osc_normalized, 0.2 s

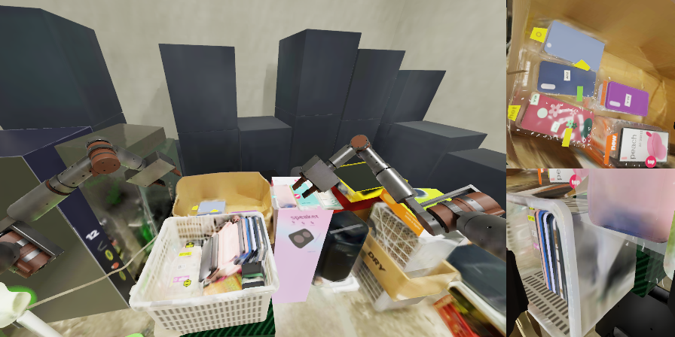R 728 -200 988, -7 68 -73, 9 -72 -68, 58. L 769 351 1022, 60 -27 -75, 25 -83 50, 72. Base. Camera 147 -1 1416, 87 0 -49, 0 -100 0

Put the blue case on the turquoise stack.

[-0.023, -0.007, 0.062, 0.000, 0.001, -0.009, 0.18, 0.000, 0.000, 0.000, 0.000, 0.000, 0.000, -0.99, 0.000, 0.000, 0.000]
